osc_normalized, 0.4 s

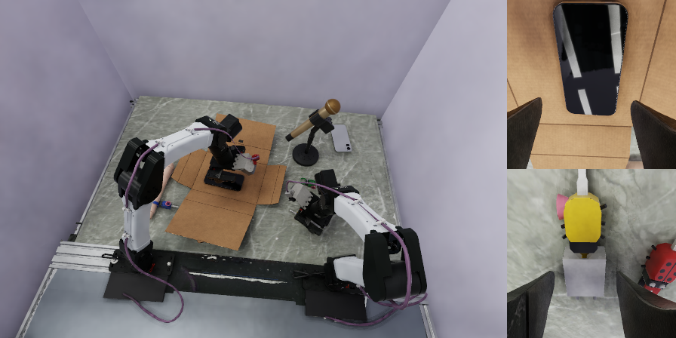R 182 -252 21, 12 23 -96, 89 -46 0, 61. L 336 89 69, 0 -23 -97, -98 17 -4, 86. Camera -173 -46 924, 53 2 -85, 8 -100 2

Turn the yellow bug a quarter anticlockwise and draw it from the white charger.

[-0.004, 0.001, -0.003, 0.002, 0.003, -0.004, 0.51, 0.002, 0.000, 0.014, -0.005, -0.009, 0.000, -1.00]
